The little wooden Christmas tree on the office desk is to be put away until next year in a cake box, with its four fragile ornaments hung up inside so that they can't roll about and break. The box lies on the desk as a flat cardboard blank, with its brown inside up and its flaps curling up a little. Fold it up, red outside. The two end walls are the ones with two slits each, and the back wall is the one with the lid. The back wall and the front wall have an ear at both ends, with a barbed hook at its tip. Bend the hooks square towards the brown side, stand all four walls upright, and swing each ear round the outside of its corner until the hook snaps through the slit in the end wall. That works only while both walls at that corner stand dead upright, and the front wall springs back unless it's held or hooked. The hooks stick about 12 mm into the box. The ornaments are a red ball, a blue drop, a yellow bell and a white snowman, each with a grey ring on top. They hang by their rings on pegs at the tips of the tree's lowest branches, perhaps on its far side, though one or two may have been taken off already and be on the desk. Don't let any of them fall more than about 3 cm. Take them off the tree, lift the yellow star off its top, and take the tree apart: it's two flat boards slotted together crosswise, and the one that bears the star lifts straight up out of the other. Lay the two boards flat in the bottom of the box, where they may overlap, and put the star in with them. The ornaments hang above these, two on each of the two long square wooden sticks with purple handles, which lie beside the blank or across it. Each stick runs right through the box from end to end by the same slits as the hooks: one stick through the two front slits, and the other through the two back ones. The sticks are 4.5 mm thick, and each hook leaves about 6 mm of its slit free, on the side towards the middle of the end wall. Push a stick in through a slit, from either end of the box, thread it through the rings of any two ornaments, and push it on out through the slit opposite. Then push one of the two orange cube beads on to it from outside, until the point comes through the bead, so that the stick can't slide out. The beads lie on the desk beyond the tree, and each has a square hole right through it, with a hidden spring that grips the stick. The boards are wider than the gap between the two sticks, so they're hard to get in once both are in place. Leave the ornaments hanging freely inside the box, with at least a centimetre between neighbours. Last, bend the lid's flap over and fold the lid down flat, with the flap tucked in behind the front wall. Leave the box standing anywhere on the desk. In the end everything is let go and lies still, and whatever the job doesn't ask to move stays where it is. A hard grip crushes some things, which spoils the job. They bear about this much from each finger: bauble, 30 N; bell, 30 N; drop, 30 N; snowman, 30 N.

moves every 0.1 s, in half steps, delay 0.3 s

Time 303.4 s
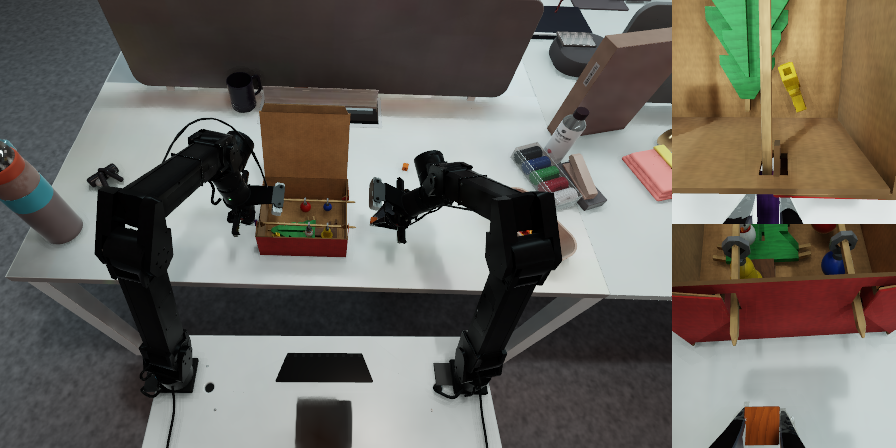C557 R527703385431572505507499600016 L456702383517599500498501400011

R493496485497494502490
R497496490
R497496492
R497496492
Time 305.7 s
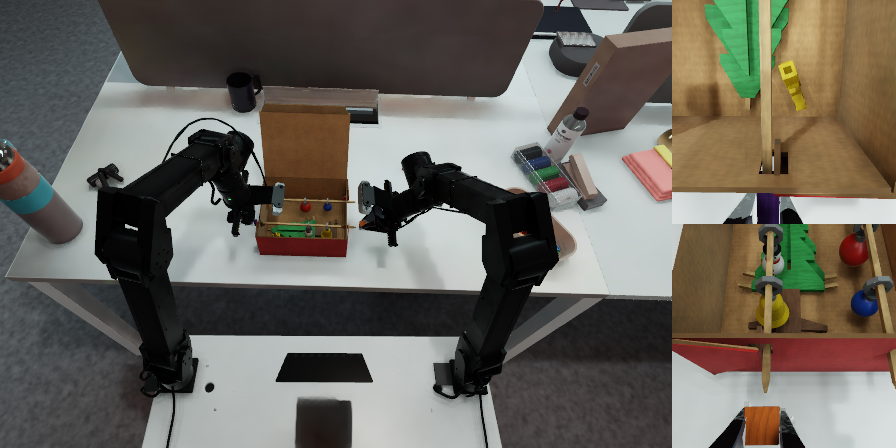C557 R521702382429571501501500600016 L455702383517599500498501400011

R503508500
R501506502
hold
hold
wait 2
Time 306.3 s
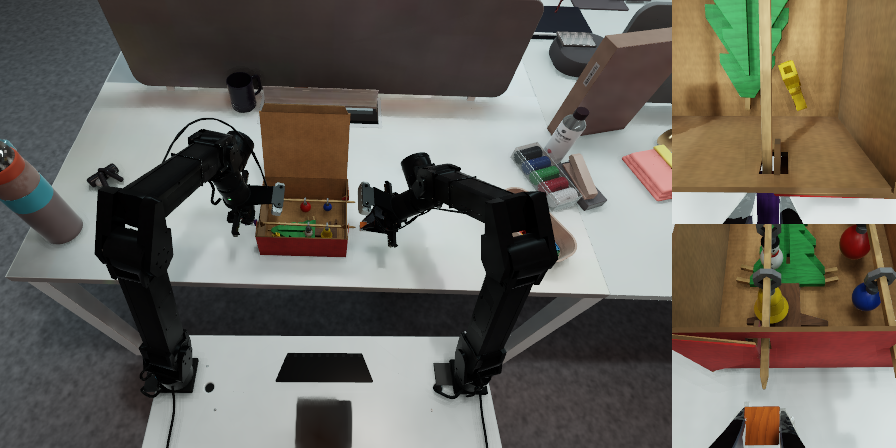C557 R521703382430571501501500600016 L455702383517599500498501400011

R494500499
R487500500
R484500500
R486500501
R487500503
R487500503
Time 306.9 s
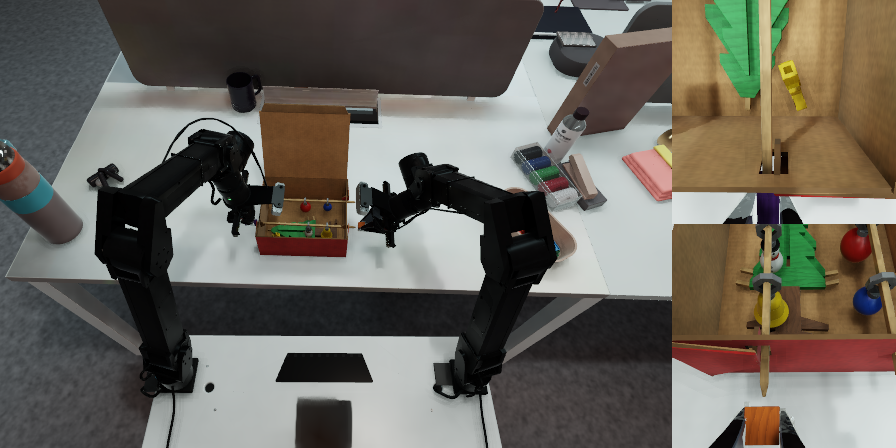C557 R519703382430571501501500600016 L455702383517599500498501400011

R483498501 L504500499
R481496502 L504500499
R484494502 L504500499
R484494502 L504500499
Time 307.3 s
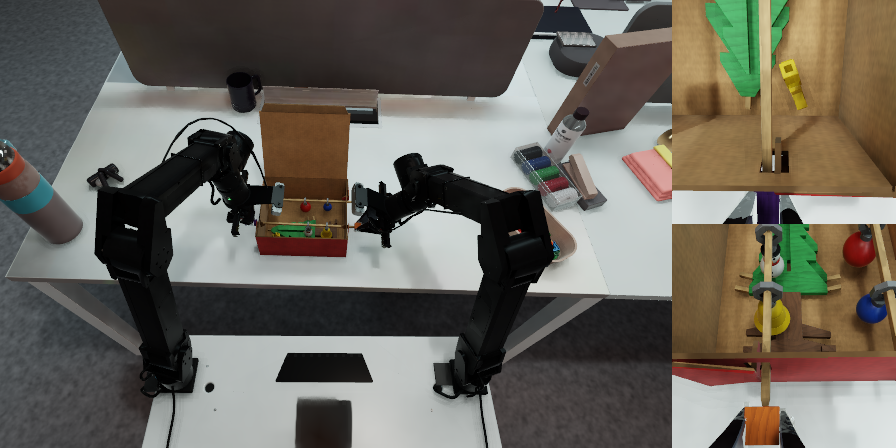C557 R517704382431572501502500600016 L455702383517599500498501400011

R483496501 L506500501
R483496501 L504500499
R486494501 L504500499
R490494500
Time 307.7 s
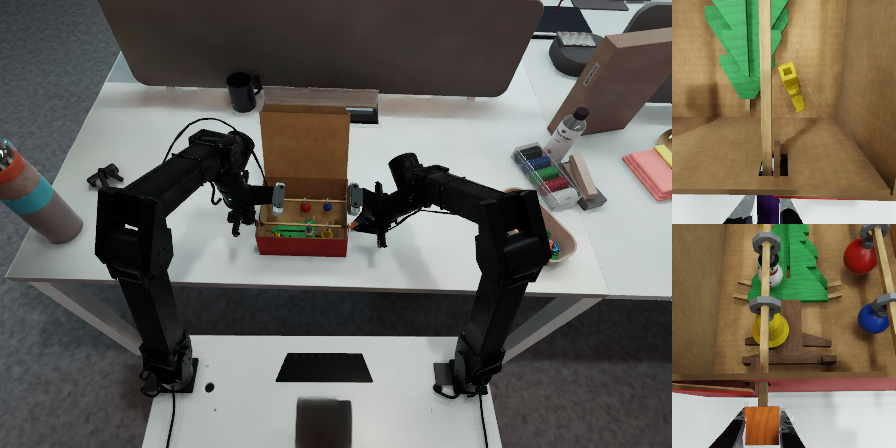C557 R515704382431573501502501600016 L456702383517599501498501400011

R490494500 L503500500
R491494502 L503500500
R491494502 L503500500
R493494501 L504500499
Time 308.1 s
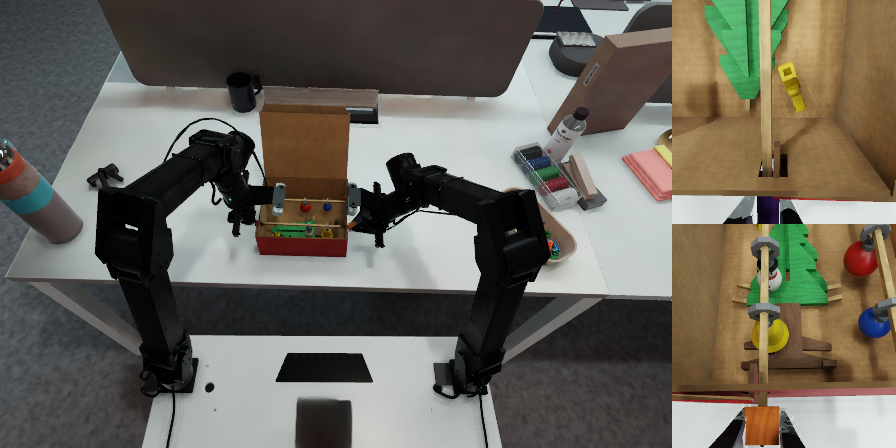C557 R514704382431573501502501600016 L456702383516599501498501400011

R493494501 L503498500
R494494499
R494494499
R494494499
R497496500
R497496500
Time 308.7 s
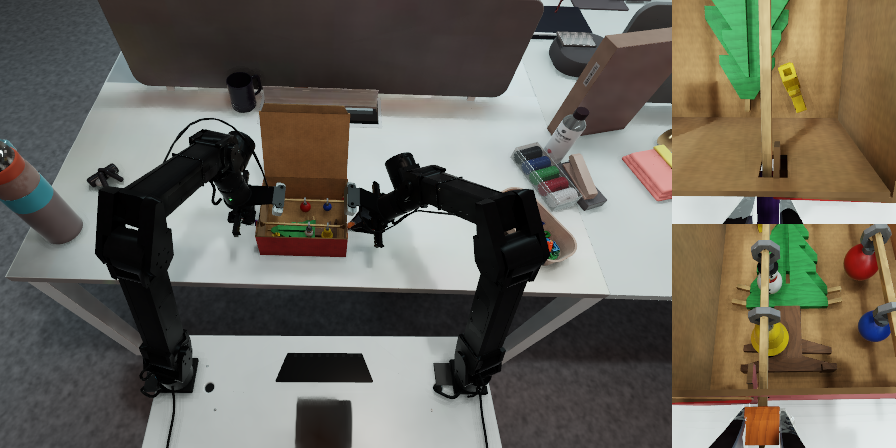C557 R514704382431572501502500600016 L456701383516599501498501400011

R496496498
R496496498
R499496498
hold
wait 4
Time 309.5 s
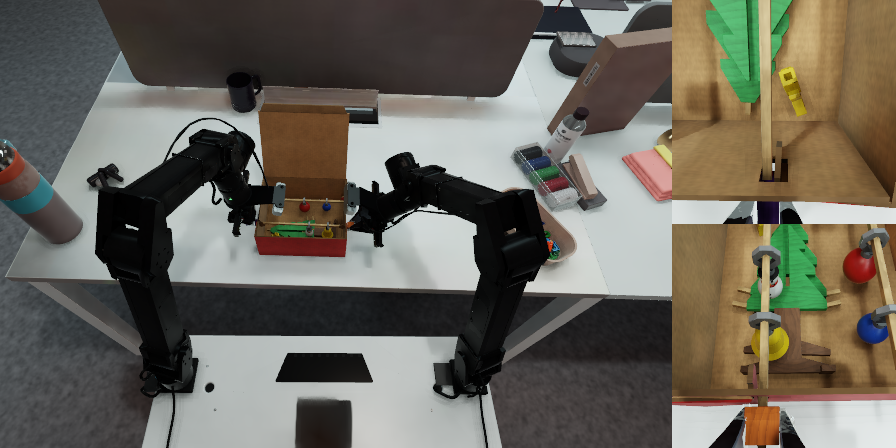C557 R513703382430572501502500600016 L456701383516599500498501400011

R500500500500502500514 L503500500500500500514
R500500500500502500507 L503500500500500500512
L500500500500500500509
R506506501
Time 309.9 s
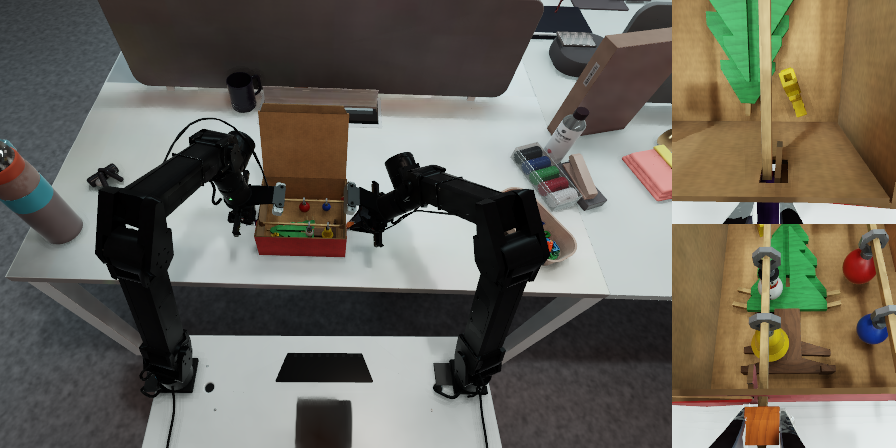C557 R513703382430571501502500600017 L456701383517599500498501400012

R504504502
R504504502
R504504502
R504504502
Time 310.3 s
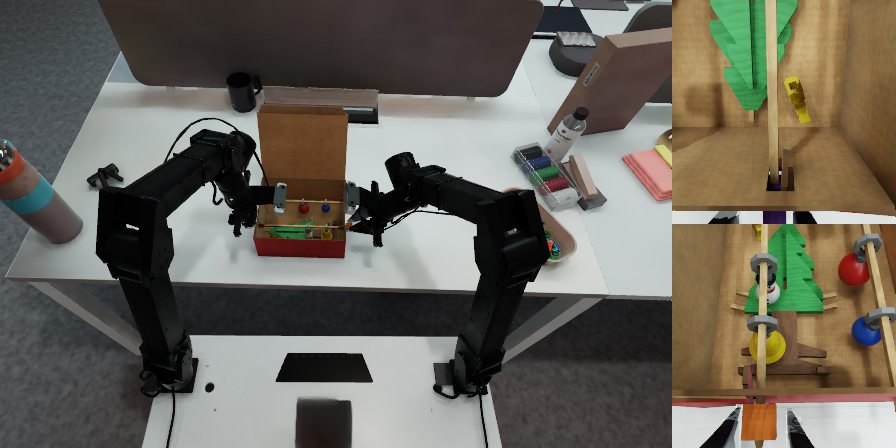C557 R513703382429571501502500600023 L456701383517599500498501400022

R504504502
R504504502
R503504500
R503504500
R503504500
R503504500
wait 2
R516488498 L496484501
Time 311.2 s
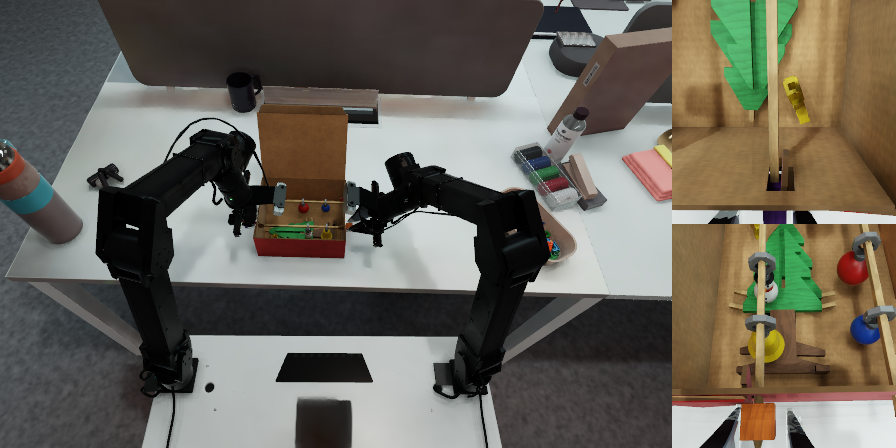C557 R513703382430571502502500600023 L456701383517598500498500400022

R529476498 L490466500
R537466499 L487456500
R537462499 L484454500
R521474494 L488472527
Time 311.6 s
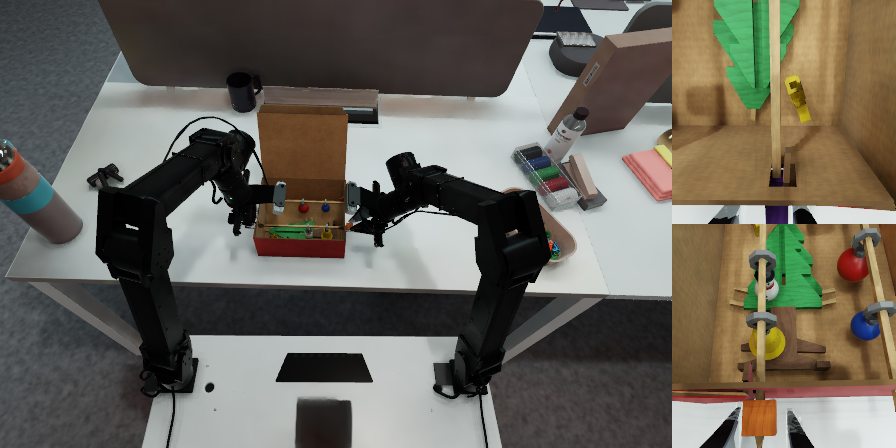C557 R514702382430572502503500600023 L456700383517598500498501400022

R506488495 L490490546499502498500
R499496496 L493504549
R499496498 L494504538496500498500
R499496498 L498502530
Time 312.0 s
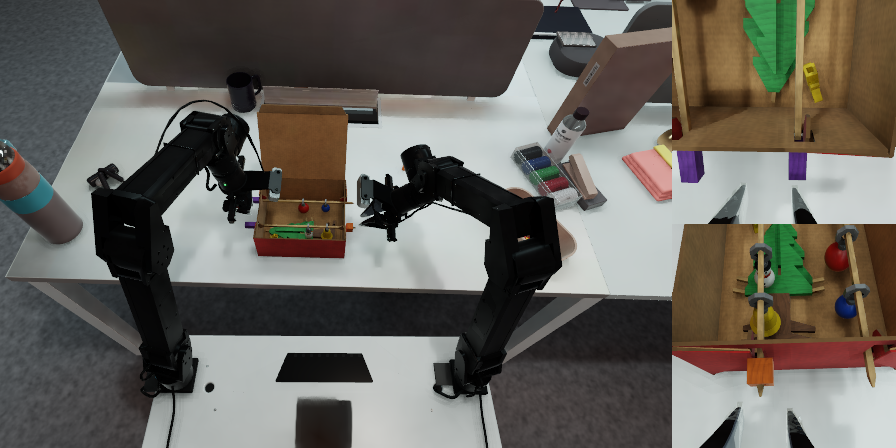C557 R520697382431572502503500600023 L454693389518598502498502400022

R499496498 L499502524
L499502518
L498502514
L497502510499500498500
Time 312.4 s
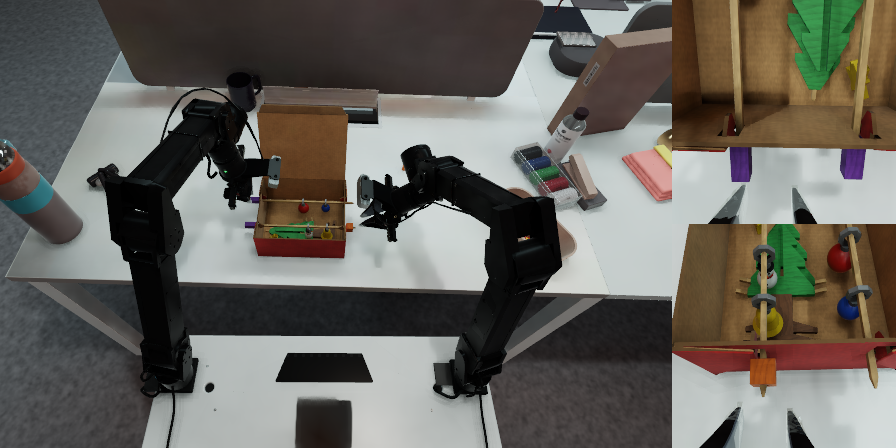C557 R520697382430572502503500600023 L454693396519598501499502400022

L496502511
L497502512
L500502513
L499502506
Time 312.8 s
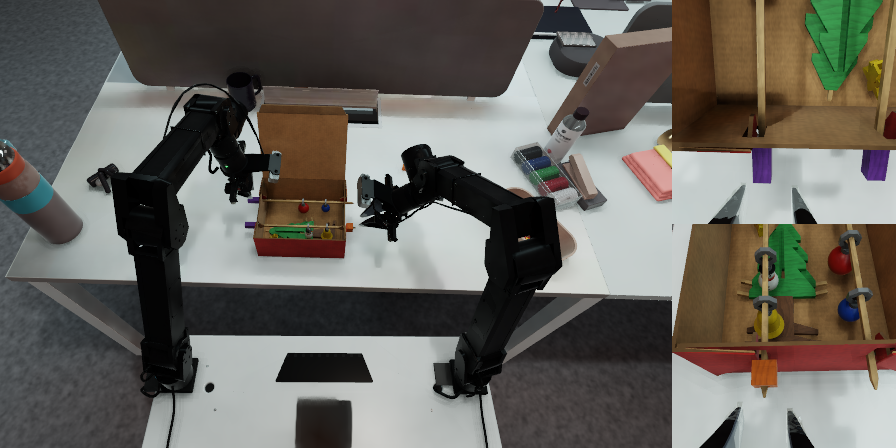C557 R520696382430571502502500600023 L454694399519598501499502400022

hold
L499502496
hold
hold
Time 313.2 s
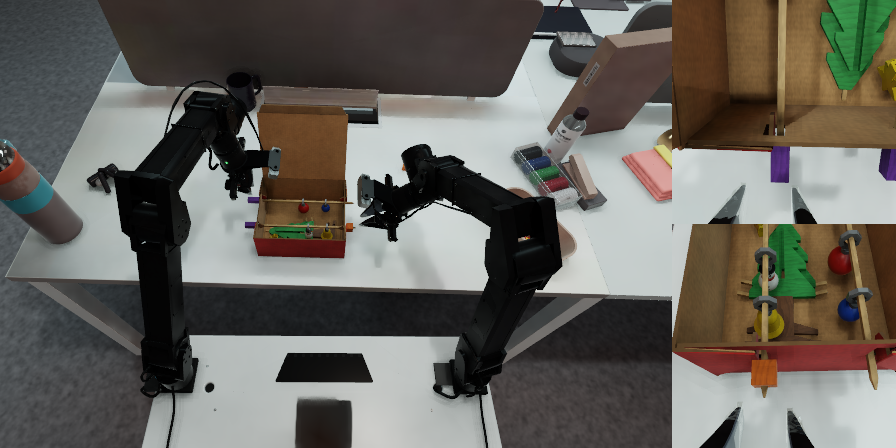C557 R520696382430571502502500600023 L453694402520598502499502400022

L499514496
L500526497
L502528499
L501514502
L501510502
L501510502
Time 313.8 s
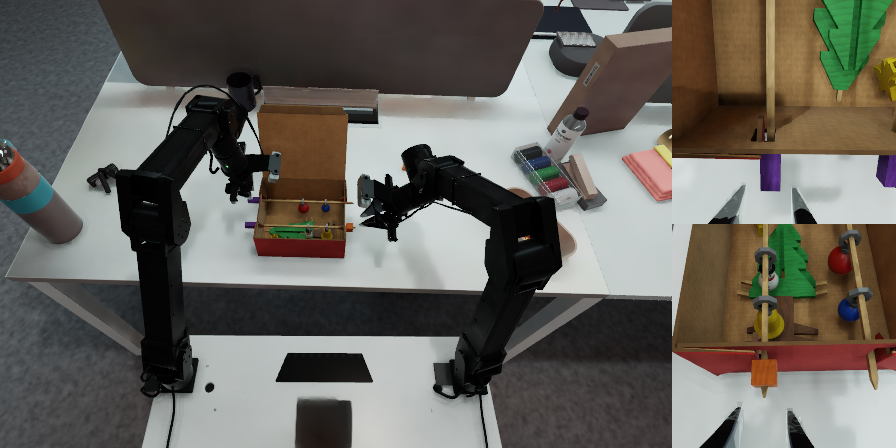C557 R520696382430571502502500600023 L453698400519598500499500400022

L501512502
L503510500
L503510500
L504506502
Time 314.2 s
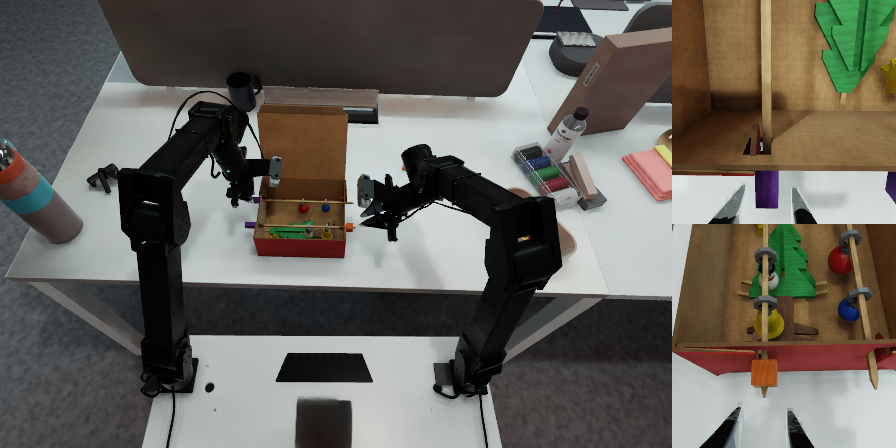C557 R520696382430571502502500600023 L453701400519598499499499400022

L502500503
L502496503
L501496502502500499478
L501496502502500499478
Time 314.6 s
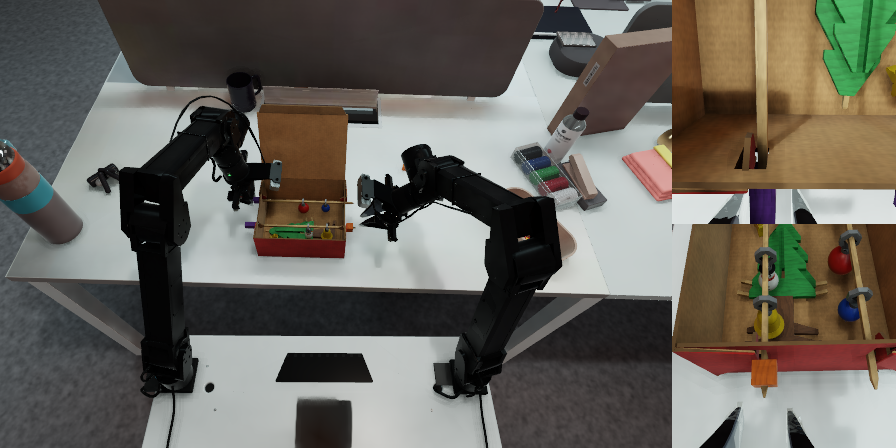C557 R520696382430571502502500600023 L453703400519598500499500400022

L501496502502500499490
L501496502502500499490
L501496502502500499490
hold
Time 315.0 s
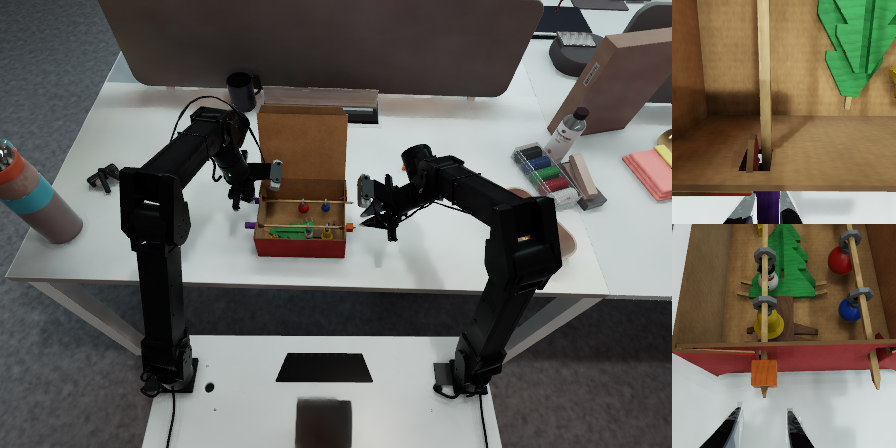C557 R520696382430571502502500600023 L453703400519598500499500400011

hold
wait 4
R508504517500516500513
R519508534500530500513
R527510547503542500508
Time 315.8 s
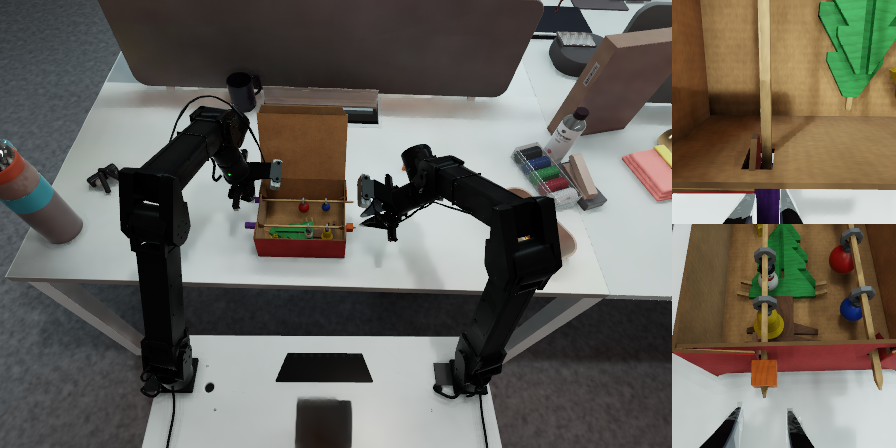C557 R520696382430571502502500600023 L454703400520598500499501400011

R529508553503546500500
R528508555502546499500
R528506555502546499500
R529506553502548499500
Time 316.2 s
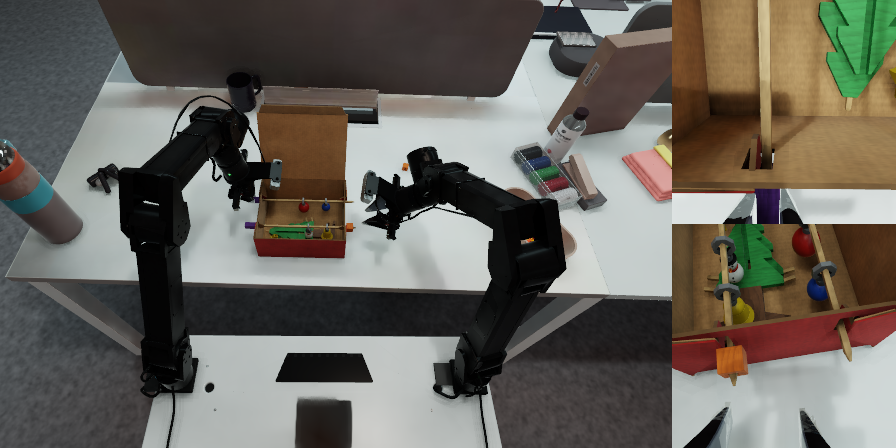C557 R524699388431571516523501597035 L454703400520598500499501400011

R529506553503548500500
R531506555503548500500
R532504554503548500500
R533506555503548500500
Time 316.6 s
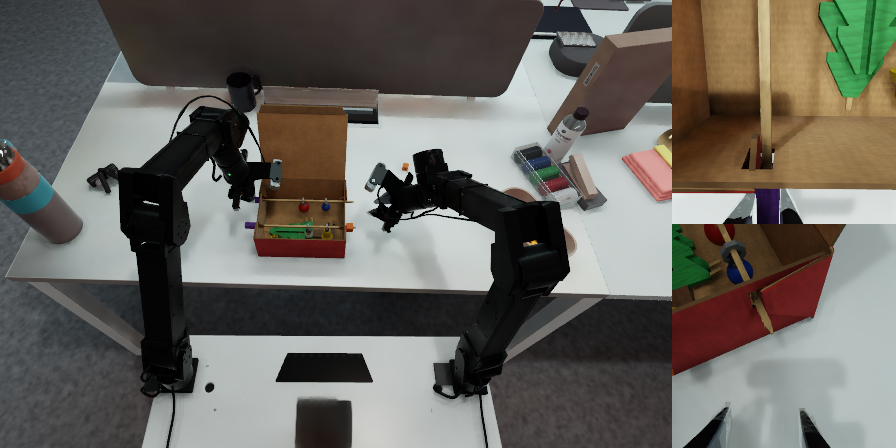C557 R528701395437571531545501589035 L454703400520598500499501400011

R532508554502548499500
R532510554502548499500
R532508554503548500500
R532506554504548499500
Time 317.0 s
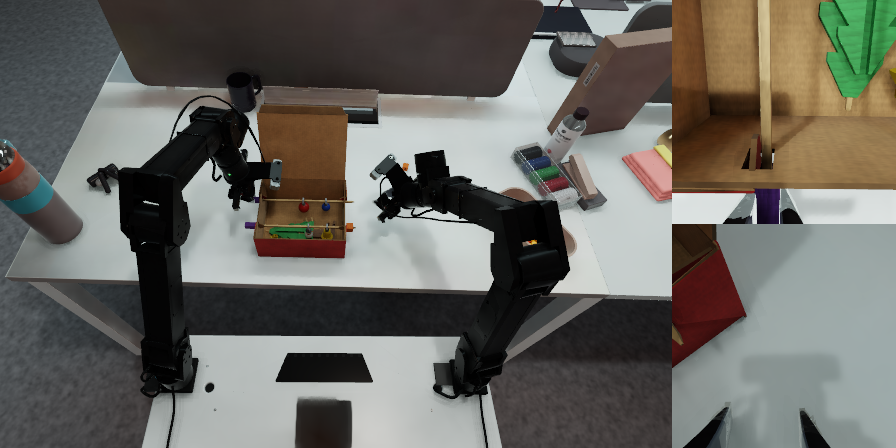C557 R533702404448571547568501574035 L454703400520598500499501400011

R533502555504548499500
R532502554506548501500
R532502554504548502500
R532504554503548500500
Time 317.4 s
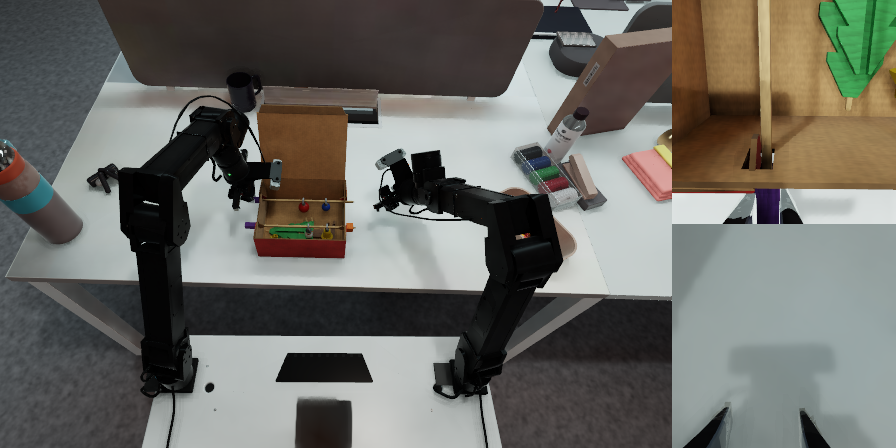C557 R538705412463572559585501552035 L454703400520598500499501400011

R535502554504550499500
R535504551504550499500
R536502548504550499500
R525498531504532499500
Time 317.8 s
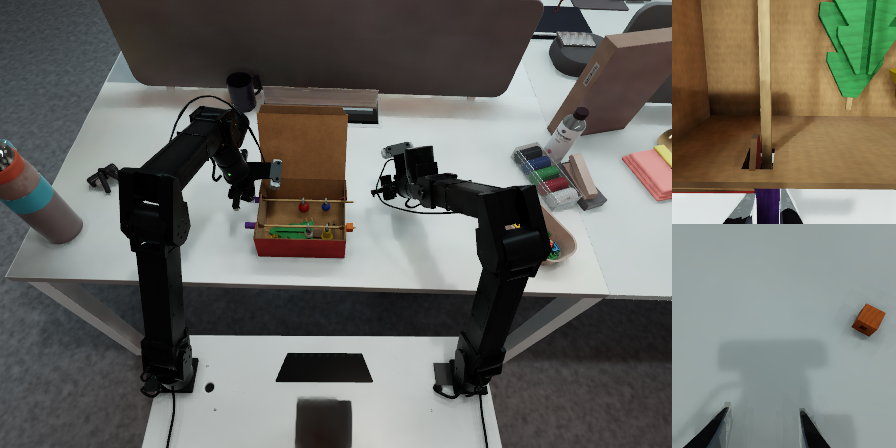C557 R543707420480572566596501528035 L454703400520598500499501400011

R524500527504530499500
R525500529504530499500
R526500530503532498500
R519496518503522498500
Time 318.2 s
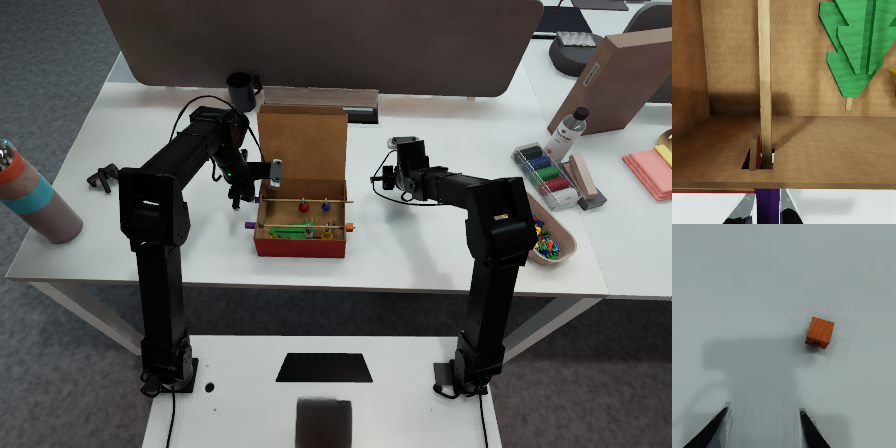C557 R547709428497572569600501504035 L454703400520598500499501400011

R517496515503520498500
R515498516503520498500
R516498518503520498500
R518496516503518498500
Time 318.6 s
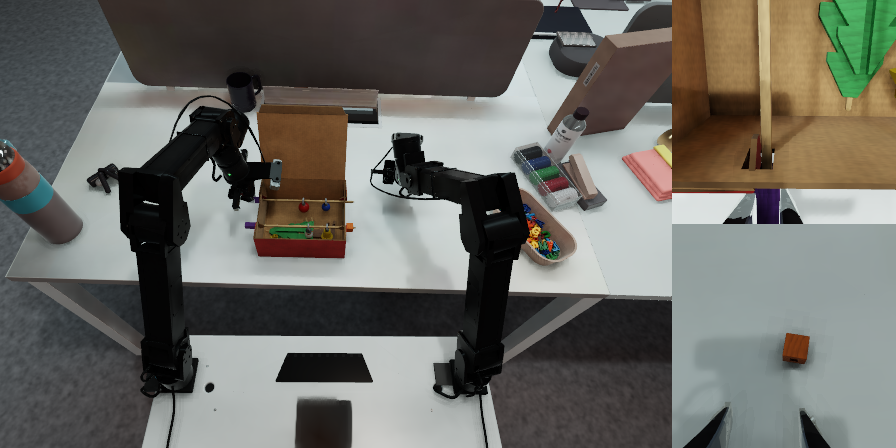C557 R550710431506572569600501491035 L454703400520598500499501400011

R518496516503518498500
R518496516503520498500
R516496510503516498500
R512494506503510498500
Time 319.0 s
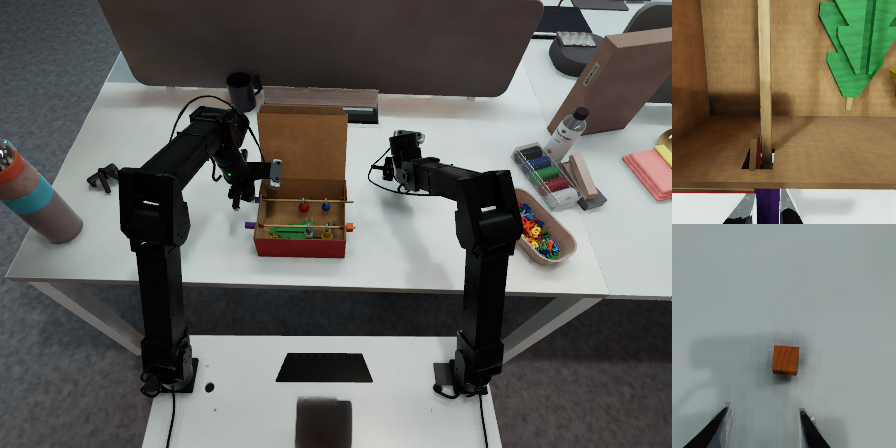C557 R551711434512572568598501482035 L454703400520598500499501400011

R508492504505506496500
R508492504505506496500
R508492504505506496500
R508492504505506496500
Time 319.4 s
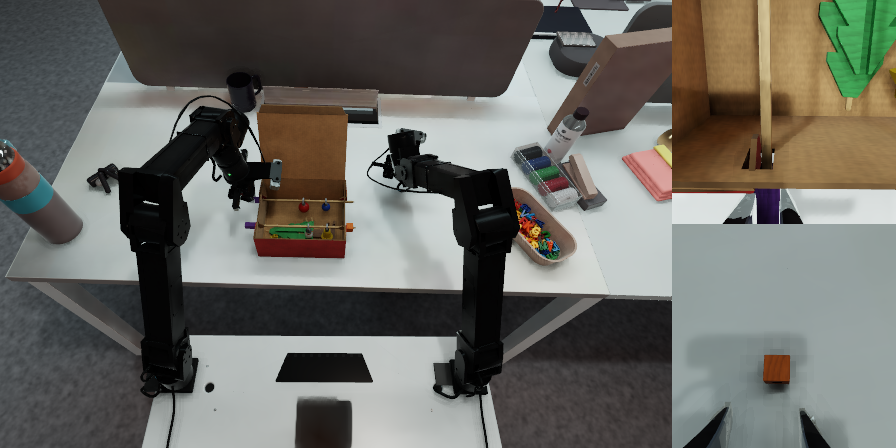C557 R552711435514573567598501478035 L454703400520598500499501400011

R505494503503504498500
R502496503
hold
hold
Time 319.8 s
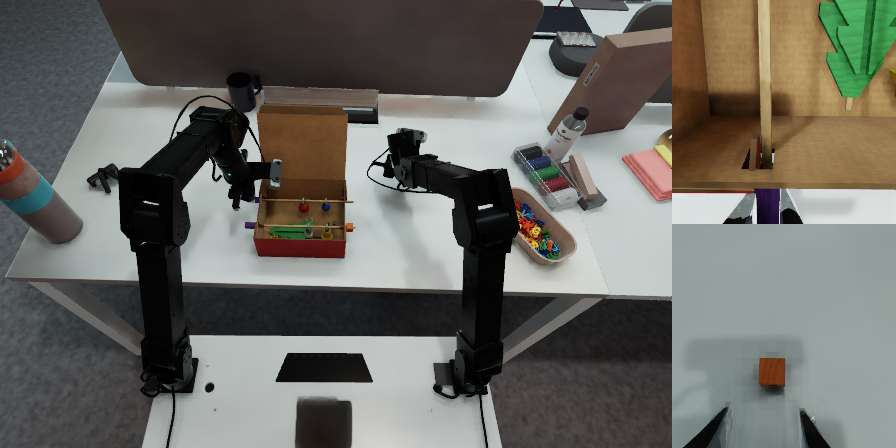C557 R553711435517572568597500476035 L454703400520598500499501400011

hold
hold
R504510512
R508520519
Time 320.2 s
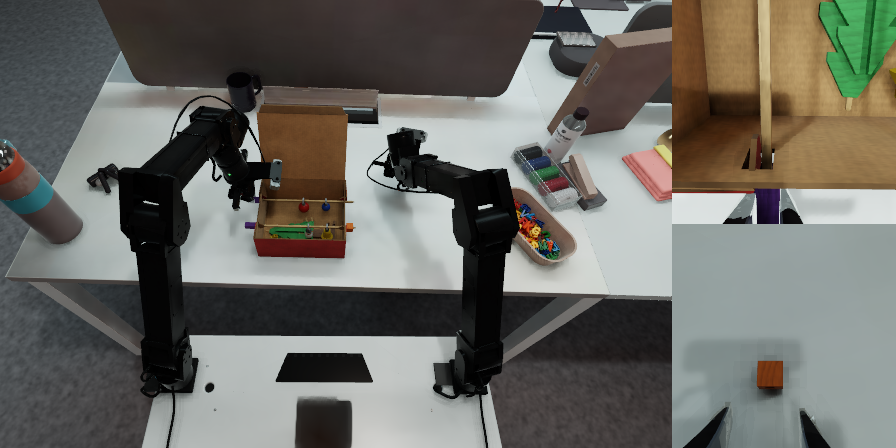C557 R553710435517571568597500476035 L454703400520598500499501400011

R509522521500502500500
R508518517
R504512515
R506510513
R503510513
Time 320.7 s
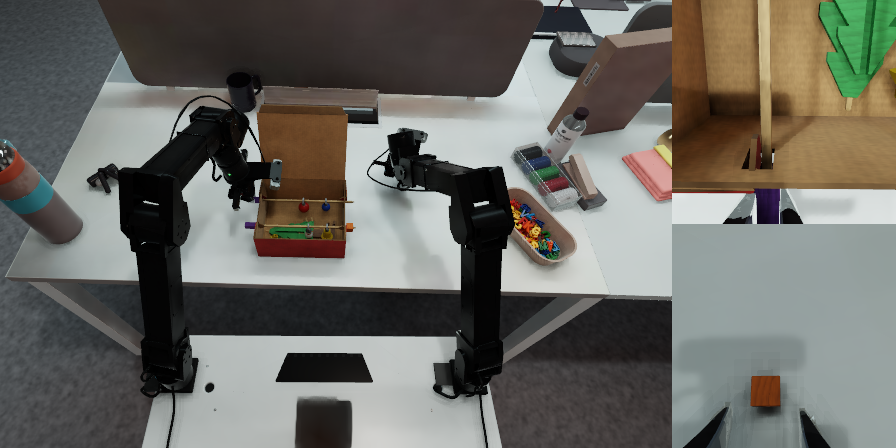C557 R554714439518571568597500474035 L454703400520598500499501400011

R501510512
R501512512
R502510509
R499504506
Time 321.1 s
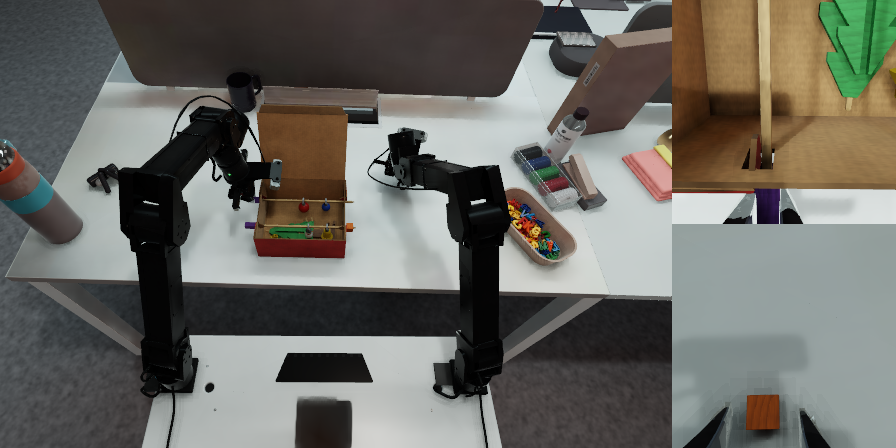C557 R555716441519571568596500474035 L454703400520598500499501400011

hold
R498500501501498502472
R499502498498498501472
R499502498498498501484
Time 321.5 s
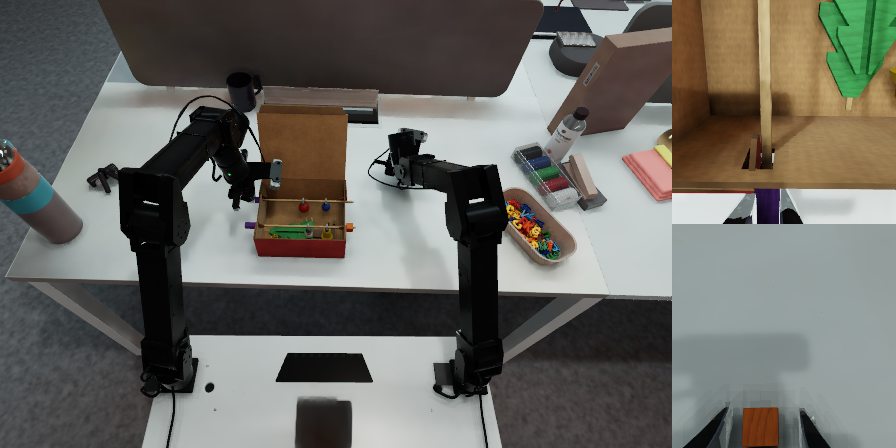C557 R556717442519571568596500474035 L454703400520598500499501400011

R499502498498498501493
R499502498498498501493
R499502498498498501492
hold
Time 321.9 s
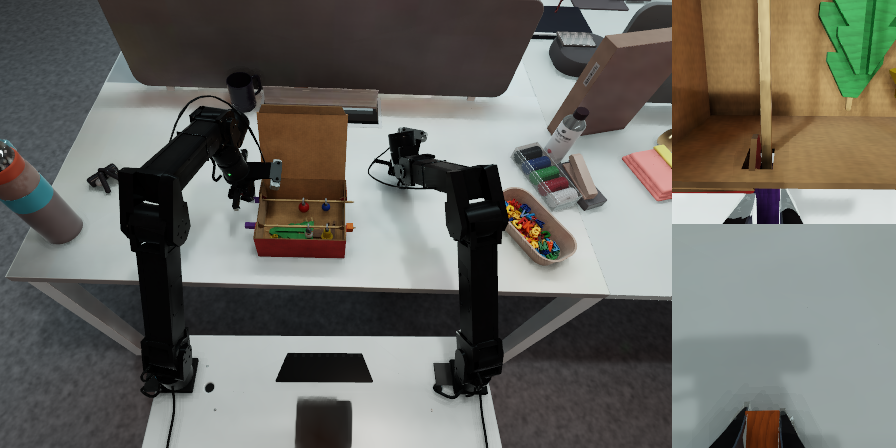C557 R556717443519570569597500474015 L454703400520598500499501400011

hold
hold
hold
R499502498
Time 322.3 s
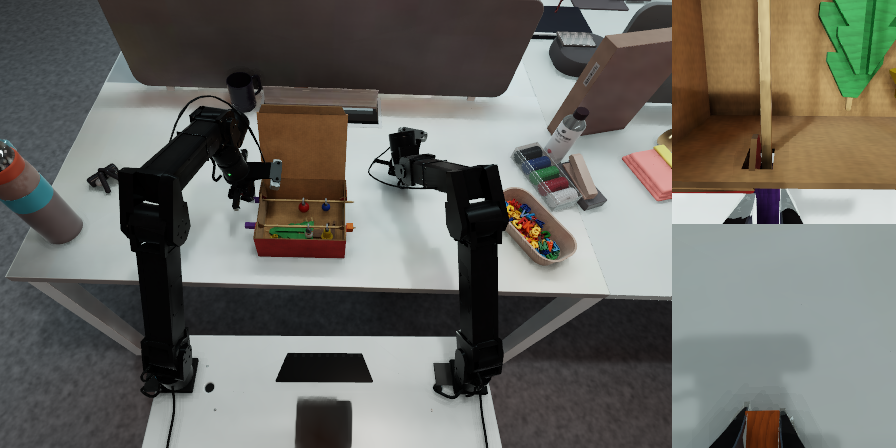C557 R556717443518571569597500474015 L454703400520598500499501400011

R499502498
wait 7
R499472496 L500498500500500503490
R498442494 L500494500499500506490
R499438498 L499494498499500508490
R493444498509488498490 L499500498499500506490
R487464487506472498490 L497504500
R479472481506462498490 L497504500
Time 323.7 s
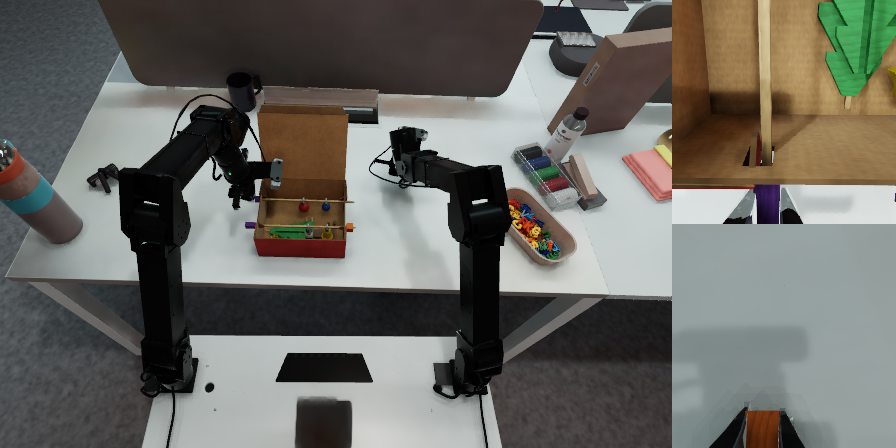C557 R555713441516573566597500476015 L454702400519598501498501400011

R478472485510460500490 L497504500
R476474483512458499490 L497504500
R476476483512458499490 L497502500
R475476481510458497490 L497502500
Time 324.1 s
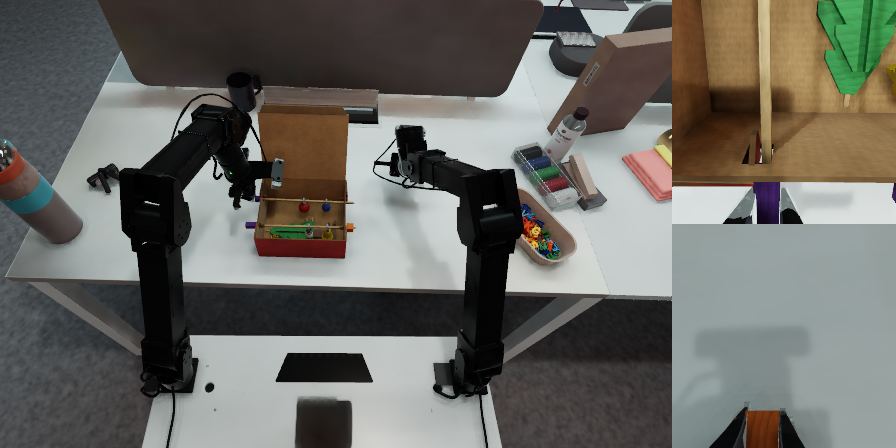C557 R551709435502574567600501497015 L454701400518598501498501400011

R475476481509458498490
R475476481509456498490
R477478480510456500490
R476482476509458498490
